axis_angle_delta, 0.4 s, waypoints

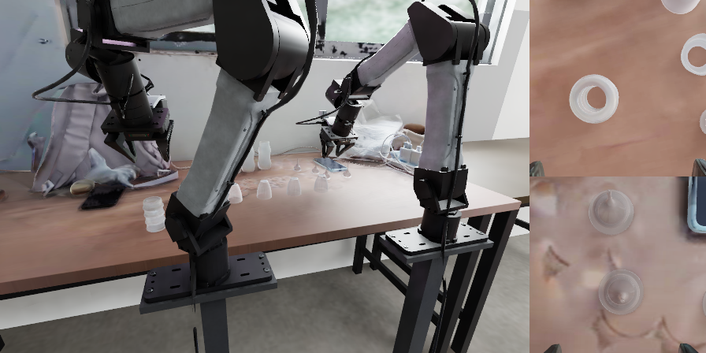R 400 -193 97, 43 4 -90, 9 -100 0, 48. L 183 329 184, 43 -7 -90, -18 -98 -1, 61. Camera -369 230 324, 91 -23 -34, -24 -97 0

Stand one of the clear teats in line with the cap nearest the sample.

right position: 2.0 0.0 -7.9; rotation: -0.13 0.75 -0.65 0.8
left gripper: 6.2
